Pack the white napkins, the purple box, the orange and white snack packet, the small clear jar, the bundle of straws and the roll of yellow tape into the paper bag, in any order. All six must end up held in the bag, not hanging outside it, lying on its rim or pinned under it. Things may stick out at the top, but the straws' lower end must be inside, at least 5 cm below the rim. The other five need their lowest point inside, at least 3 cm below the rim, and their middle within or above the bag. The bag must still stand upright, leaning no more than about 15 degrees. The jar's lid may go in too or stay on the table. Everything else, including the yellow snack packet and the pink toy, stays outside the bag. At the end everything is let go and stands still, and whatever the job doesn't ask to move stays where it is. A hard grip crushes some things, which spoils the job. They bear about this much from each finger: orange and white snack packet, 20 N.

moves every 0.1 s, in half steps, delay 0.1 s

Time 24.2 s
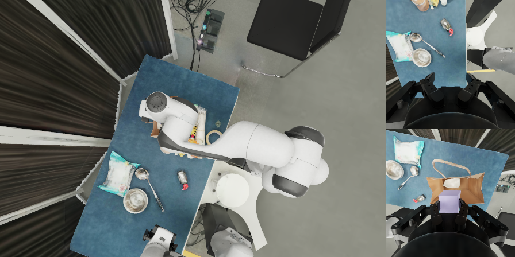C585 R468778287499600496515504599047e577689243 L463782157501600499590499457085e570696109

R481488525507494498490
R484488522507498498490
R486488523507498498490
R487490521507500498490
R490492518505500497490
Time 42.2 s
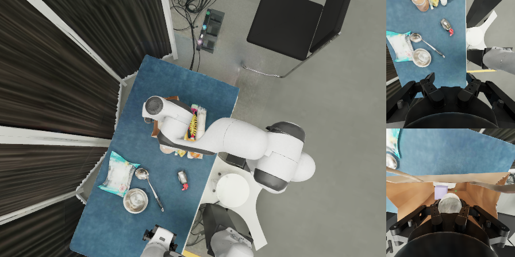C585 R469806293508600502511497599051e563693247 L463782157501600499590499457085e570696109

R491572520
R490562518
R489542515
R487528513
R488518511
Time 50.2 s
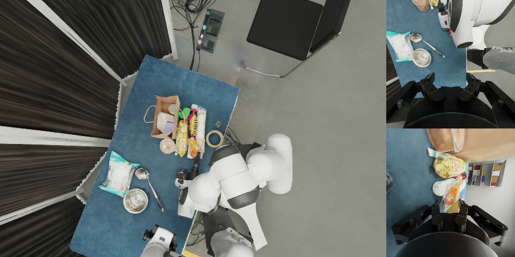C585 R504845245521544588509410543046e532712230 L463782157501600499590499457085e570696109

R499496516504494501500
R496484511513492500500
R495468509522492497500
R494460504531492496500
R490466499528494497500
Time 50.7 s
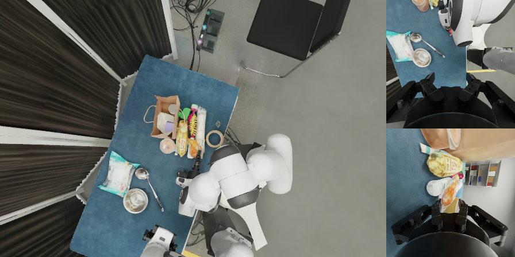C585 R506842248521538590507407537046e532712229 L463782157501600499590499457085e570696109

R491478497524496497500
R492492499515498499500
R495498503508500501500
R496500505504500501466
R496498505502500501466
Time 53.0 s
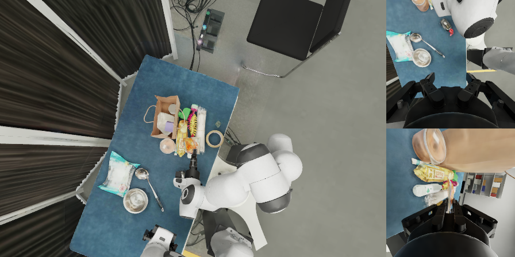C585 R500824251509552585495415553013e558696230 L463782157501600499590499457085e570696109

R519356576446440491500
R520362574446440491500
R519374570447438489500
R518386561447438489500
R508394551448436485500
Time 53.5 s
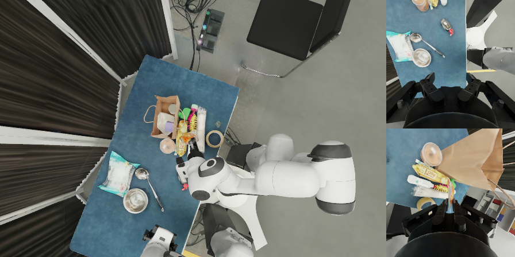C585 R498799265491579561467440573013e605690232 L463782157501600499590499457085e570696109

R499400542449434481500
R482402536453432476500
R467400537459432472500
R449400538465432465500
R434402539471430461500
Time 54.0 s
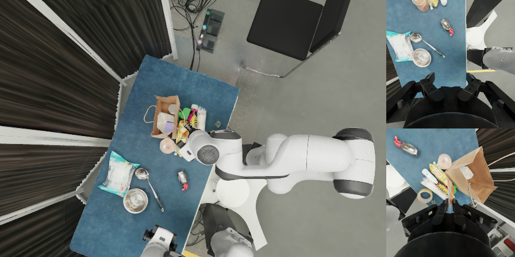C585 R497779274485595527433470568013e621695243 L463782157501600499590499457085e570696109

R418406542478430457500
R405410544483430454500
R381426549489436456500
R360440553490442459500
R357470550496460469500
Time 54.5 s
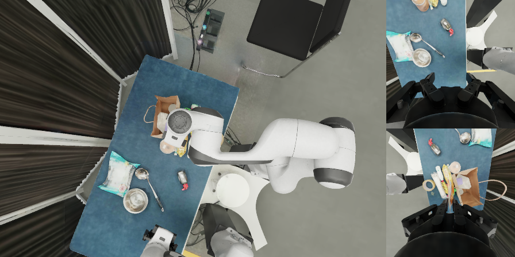C585 R484761281499600509407496536013e602690249 L463782157501600499590499457085e570696109

R360494546501476479500
R391510537503488486500
R423512529503494491500
R459504522501496492500
R482496517
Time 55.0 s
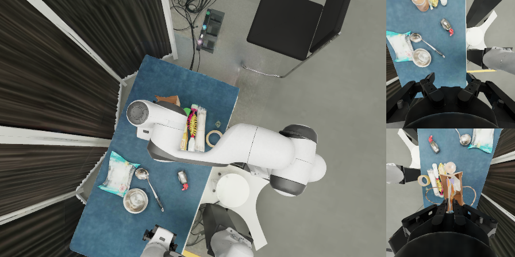C585 R463761287508599509403505524013e573690244 L463782157501600499590499457085e570696109

R497492514
R503492511
R505496510
R503498509
R503500509
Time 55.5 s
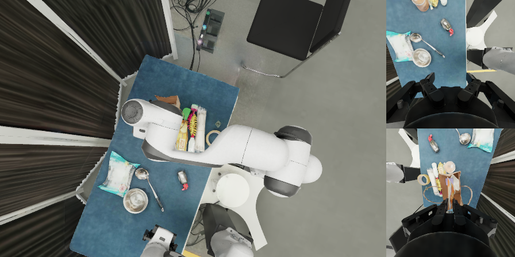C585 R462760288509599509403507524013e570691243 L463782157501600499590499457085e570696109

R501502509
R500502506
hold
hold
hold
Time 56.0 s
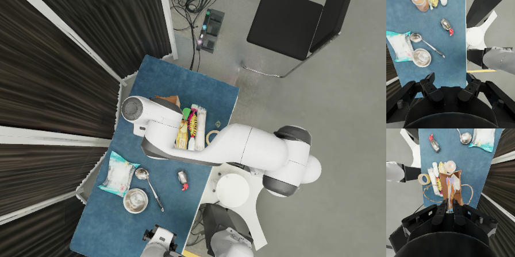C585 R462760289510599508403508523013e569691244 L463782157501600499590499457085e570696109

hold
hold
hold
hold
hold
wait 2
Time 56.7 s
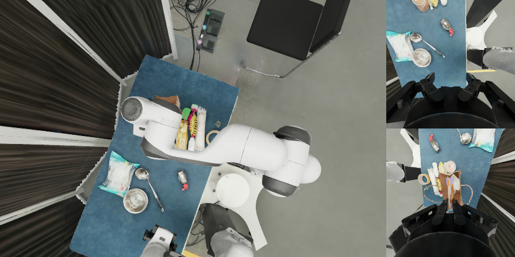C585 R462760289510599508403508523013e568691243 L463782157501600499590499457085e570696109

R503522503
R504542508503500499500
R507582511503500497500
R508616513504500495500
R510636508504500493500
R513640500505500491500
R513626492503500491500
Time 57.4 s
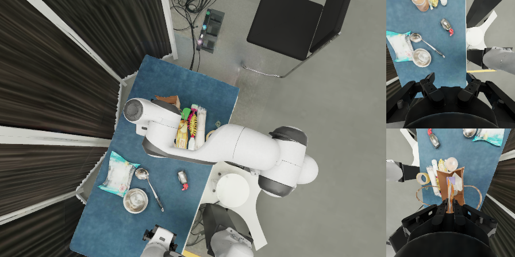C585 R463774290514599509404512524013e565692243 L463782157501600499590499457085e570696109

R513610485503502492500
R511582487501502496500
R508562488501504498500
R505538491
R502524494
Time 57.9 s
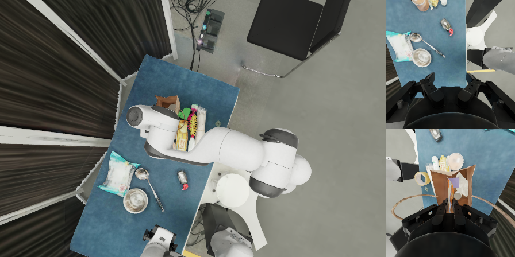C585 R466792289522597509405519523013e560694242 L463782157501600499590499457085e570696109

R499516496501504504500
R497514495501504504500
R497514495501502504506
R497516495503502505506
R497516497503502505500
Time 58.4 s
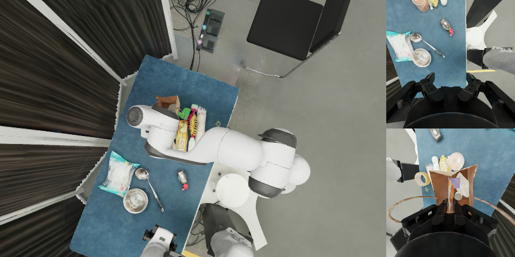C585 R466793289522597509405520523017e559694242 L463782157501600499590499457085e570696109

R497514497503502505500
R499514497503502505500
R499512497
R499512496
R501510496
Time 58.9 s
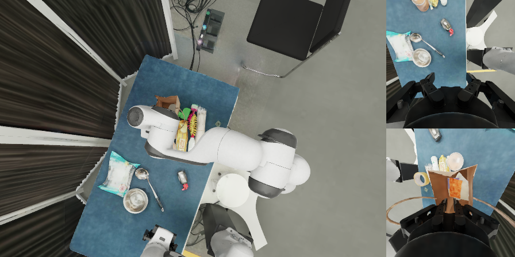C585 R466794289521597509405519523019e559694242 L463782157501600499590499457085e570696109

R501506496
hold
R503496499
R503494499
R503494499
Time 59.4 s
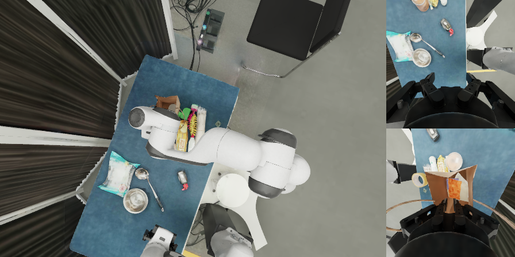C585 R466795288520597509405517524019e559694242 L463782157501600499590499457085e570696109

R503496499
R503496499
hold
hold
hold
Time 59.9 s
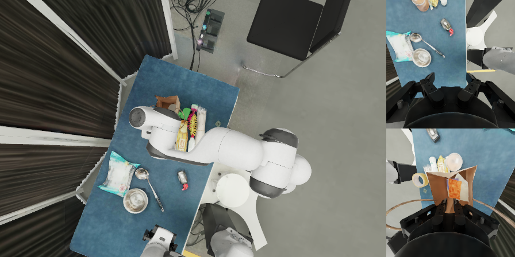C585 R466795288520598509404517524019e560694242 L463782157501600499590499457085e570696109

hold
hold
R498482499499506504500
R496464501497512508500
R499432502497532516500
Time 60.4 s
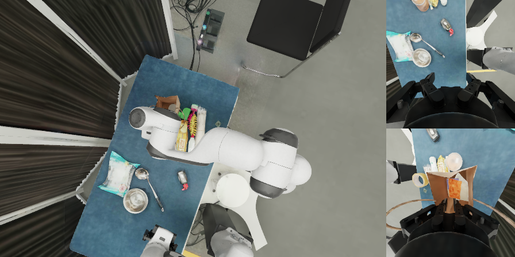C585 R466794288519598510405516525019e561693242 L463782157501600499590499457085e570696109

R504406501497548522500
R525404500496574524517
R547412497495594522517
R570434494496612518514
R585452490496622513505
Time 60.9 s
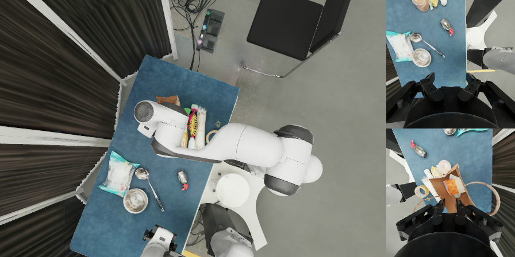C585 R467780288509600505421504561034e572690244 L463782157501600499590499457085e570696109

R592468488496628507500
R594476485495630503500
R590484483493630496500
R588490483491628491500
R584500482487626483500
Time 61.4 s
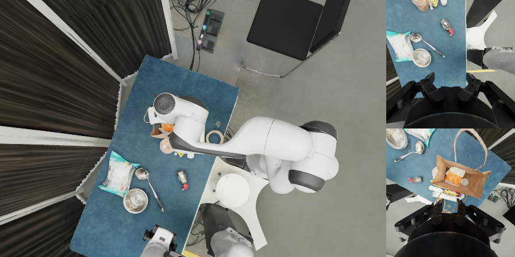C585 R482774286506600498490503599036e589689247 L463782157501600499590499457085e570696109

R578506480482626479500
R574514474475624475500
R568520472470622471500
R564530473466618470500
R562538472463616471500
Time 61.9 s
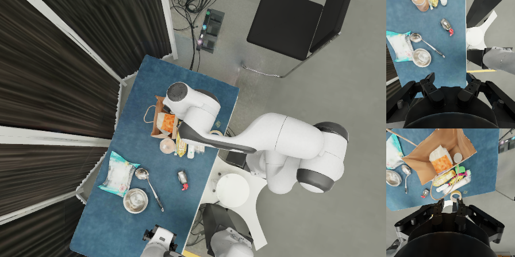C585 R496776283512597481565507576036e596689247 L463782157501600499590499457085e570696109

R559552473460612474500
R559564473459608478500
R557584475456604486500
R552602475456602492500
R548624476456594500500
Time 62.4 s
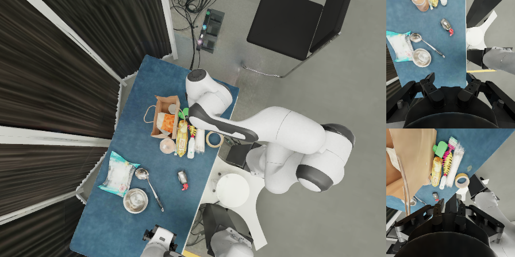C585 R508788279505588453599503516036e598689246 L463782157501600499590499457085e570696109

R547640478456588504500
R542642480460580508500
R539642485463574509500
R529626495470560509500
R523612506476550509500
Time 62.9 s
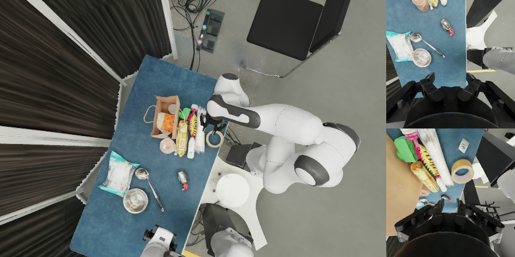C585 R518813273475573437593501464036e598689248 L463782157501600499590499457085e570696109

R514584515485536508500
R507562523492524506500
R499538527498514506500
R495522528503508505500
R491510527502506507500
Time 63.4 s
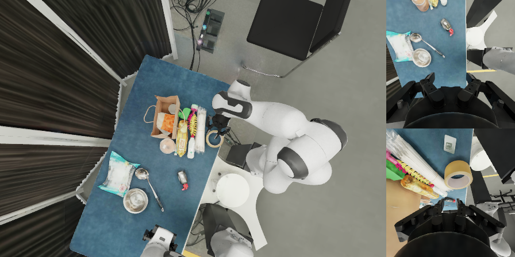C585 R522826271462566435585497447036e587689252 L463782157501600499590499457085e570696109

R489504528504504508500
R489504528504504508500
R489504526504504508500
R492504525503502505500
R496504520
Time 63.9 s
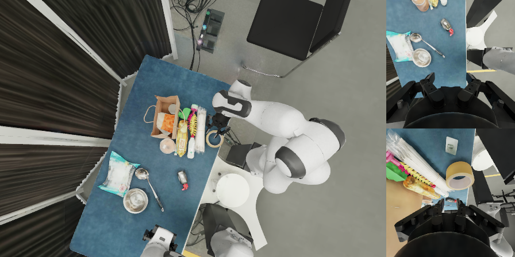C585 R521826272460566436584499446036e586689253 L463782157501600499590499457085e570696109

R496504511
hold
hold
R500496494
R498494493
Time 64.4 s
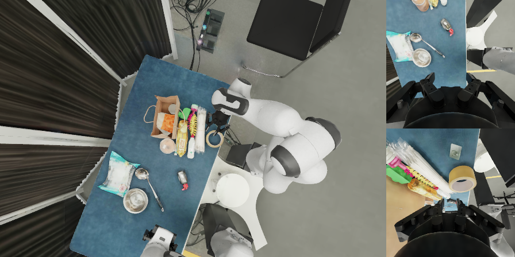C585 R521828275459566437584500445036e583690253 L463782157501600499590499457085e570696109

R499494496
R499496496
R499496497
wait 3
R497514495500508500500
R494530492500518500500
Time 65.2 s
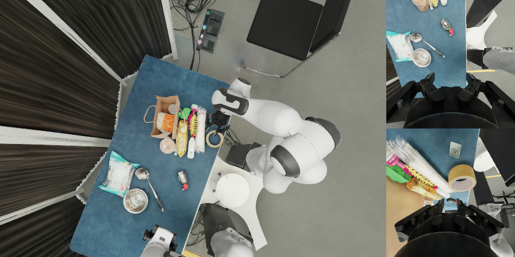C585 R520827274459566437584500445036e582690253 L463782157501600499590499457085e570696109

R494556487502526501500
R497582482503530499500
R505592485504522495500
R512594489505512491500
R514582496505502491500
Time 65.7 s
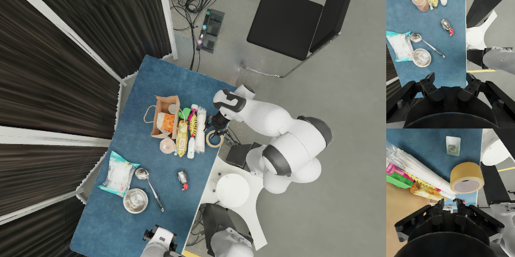C585 R517834273447563443574501432036e576691254 L463782157501600499590499457085e570696109

R511570499505498491500
R508552503504498495500
R503536503
R501526503
R501518503
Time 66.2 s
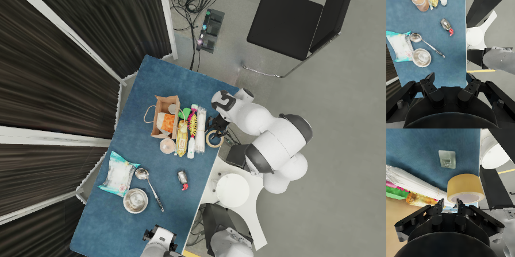C585 R519843272448565445573500432036e564695256 L463782157501600499590499457085e570696109

R501514503501498498464
R501512503501498498464
R502512501501498498468
R502512501501498498478
R504512501503498497486
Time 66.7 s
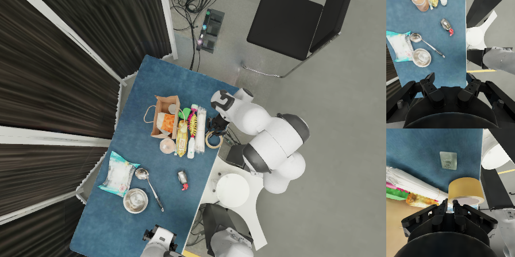C585 R518843272448565444573500432014e562695257 L463782157501600499590499457085e570696109

R504510499503500497486
R504510499501500496486
R504510499
R504510499
R504510499
R504510499
R504510499
R504510499
R504510499
R504510499
R504488499
R504466499
R499424508505504491490
R492380516505508485490
R468338534511522474490
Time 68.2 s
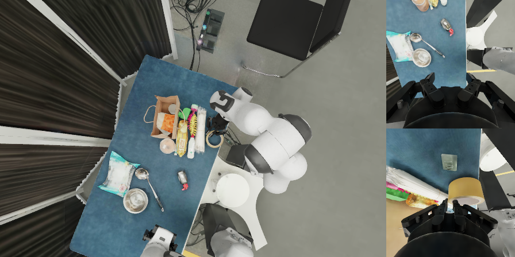C585 R519842274452568445574498433014e567694255 L463782157501600499590499457085e570696109

R447310546515534467490
R437300555521542461490e740488407
R436298565526548454490e679500404
R440300579530552447490e617504408
R442302592532554441490e557502424
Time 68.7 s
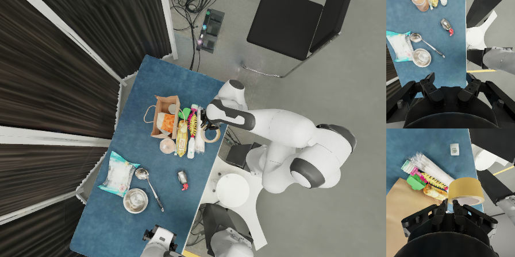C585 R510816281464582456563487424014e596689246 L463782157501600499590499457085e570696109

R444304597532554437490
R446310600530554434490
R439326596530552434490
R429346592531552432490
R405382576530552430490
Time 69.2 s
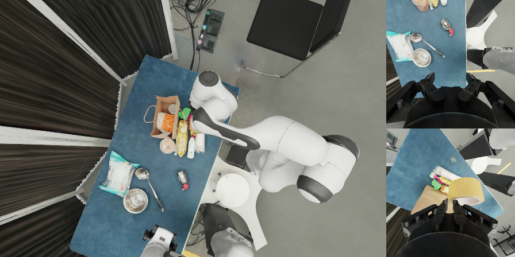C585 R497784293489597478535483408014e596689239 L463782157501600499590499457085e570696109

R381408562532554430490
R358444539530550434490
R344468524531548439490
R355480517528542448490
R372480519527536456490
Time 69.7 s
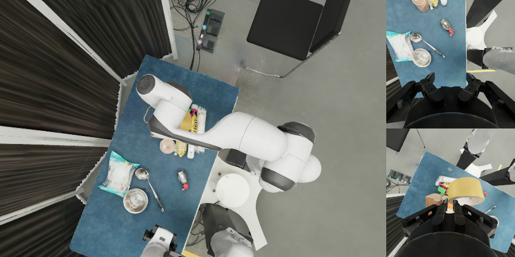C585 R475773293524596489505487401014e567692248 L463782157501600499590499457085e570696109

R406474528525530468490
R436464536522524478490
R465454541521518488490
R486448544518514496490
R499446542517512499490
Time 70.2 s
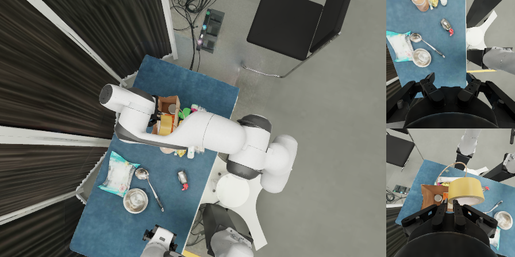C585 R459778290541591490493492401014e543705254 L463782157501600499590499457085e570696109

R506446538517512499490
R511448537517510499490
R511452535516510501490
R509460530514508503490
R510472520508506501490
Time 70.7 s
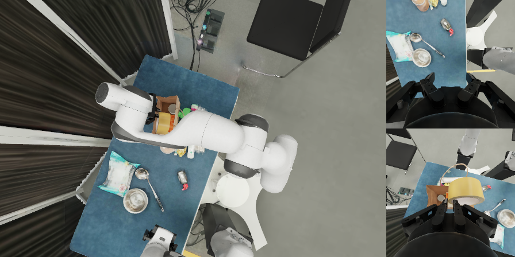C585 R458773293541591494490497401014e542706255 L463782157501600499590499457085e570696109

R509484509
R508494501
R505502497
R503504497
R503504497
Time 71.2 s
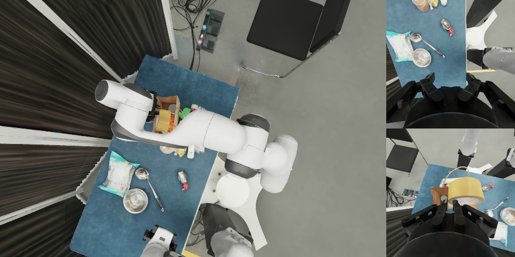C585 R459770295541591495488500401014e542705255 L463782157501600499590499457085e570696109

R503504497
R503504497
R503504497
R501502496
R501502498
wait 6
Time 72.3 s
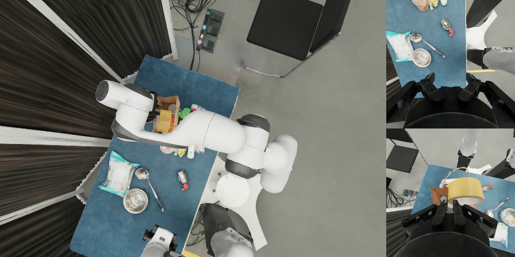C585 R460771295541591495488500401014e543705255 L463782157501600499590499457085e570696109

hold
hold
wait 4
R498522499
R498544499499500502490
R499576497501500504490
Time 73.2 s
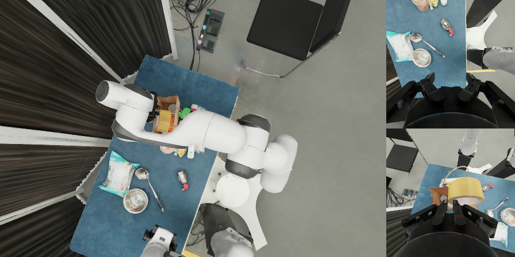C585 R459772295541591495488500401014e543705255 L463782157501600499590499457085e570696109

R501598496
R506600496
R508594494
R506572494
R503554497
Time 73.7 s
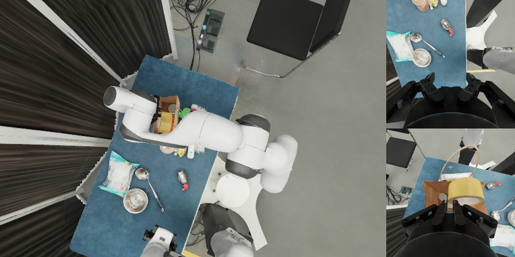C585 R459789295539592496490500400014e543705255 L463782157501600499590499457085e570696109

R499532497
R496520499
R496510501
R496508501
R496508501500506500518
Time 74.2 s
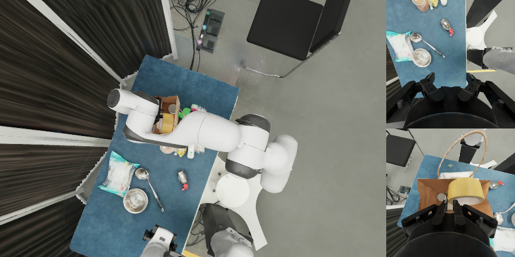C585 R460794295539592496491500400014e543705255 L463782157501600499590499457085e570696109

R496510501500506500518
R496508501500506500518
R496508501500506500509
R496508501
R496508501
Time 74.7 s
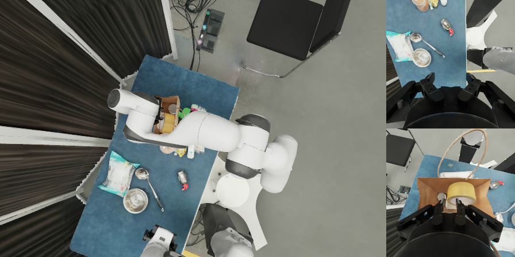C585 R460794295539592496490500400032e543705255 L463782157501600499590499457085e570696109

R496508501
R496508501
R496506501
R496506501
R496502501
